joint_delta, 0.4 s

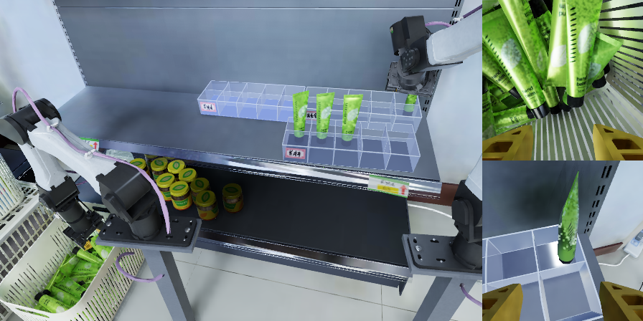R joints 15 94 55 -6 28 23, 428 -272 576, 74 -28 -62, -34 -94 2, 50. L joints 67 161 75 -2 7 4, 157 626 179, 13 -2 -99, 88 -46 12, 38. Camera -416 1 1016, 75 17 -64, 16 -98 -8

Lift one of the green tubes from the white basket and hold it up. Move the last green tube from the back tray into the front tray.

R481530529515498489501 L489544522510519515499
